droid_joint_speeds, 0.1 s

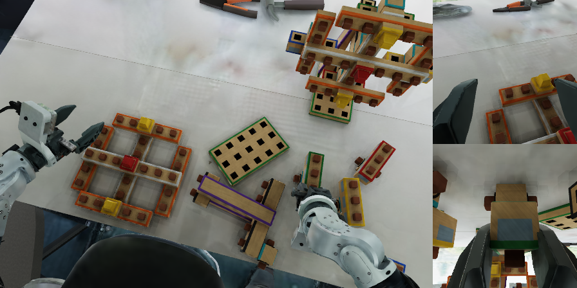R joints -26 -67 28 -29 -72 -33 57, 291 -180 56, 63 0 -77, 0 100 0, 31. L joints 11 57 33 -20 -56 35 -24, 301 277 143, 90 -30 -31, -31 -95 1, 67. Camera 90 -33 687, 37 9 -92, 24 -97 0

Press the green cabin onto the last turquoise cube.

[0.00, 0.04, 0.09, 0.03, -0.04, -0.01, 0.02, 1.00, 0.00, 0.00, 0.00, 0.00, 0.00, 0.00, 0.00, 0.19]
